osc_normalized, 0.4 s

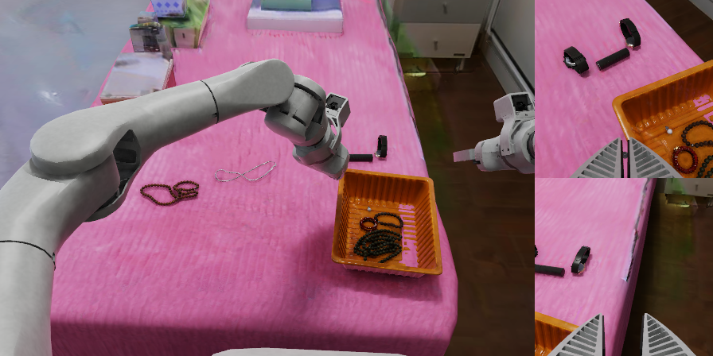R 712 -358 153, 70 12 -71, 18 -98 1, 36. L 679 -78 125, 47 -27 -84, -50 -86 -1, 5. Camera -57 21 805, 72 5 -69, 5 -100 -2

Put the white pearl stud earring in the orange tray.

[0.000, 0.000, 0.000, 0.000, 0.000, 0.000, 0.37, -0.067, -0.321, -0.010, -0.043, -0.077, 0.003, 0.98]
